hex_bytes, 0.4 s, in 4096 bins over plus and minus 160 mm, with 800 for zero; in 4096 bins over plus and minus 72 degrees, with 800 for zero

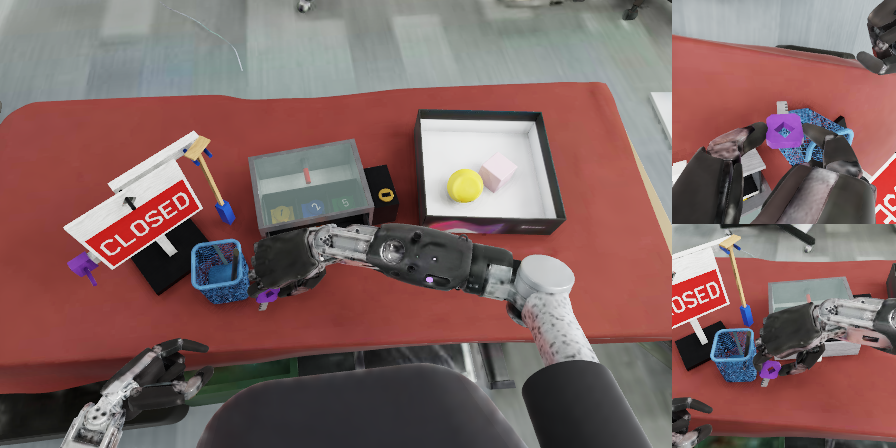R -111 665 224, -49 87 -5, -85 -49 -20, 34, tips 19 11 142, 21 69 146, 4 36 88, -12 31 84, -31 31 83. L -199 670 122, 92 10 38, -39 34 85, 27, tips 14 19 140, 13 69 146, 15 37 84, 30 31 80, 47 27 75. Camera 766, -1 89 46, 100 1 0

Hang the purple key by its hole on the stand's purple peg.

A78A3E85775086B868FFF800800800800800800800800800800800800800800800800800800800800800B07800800800800800800800800800800800800800800800
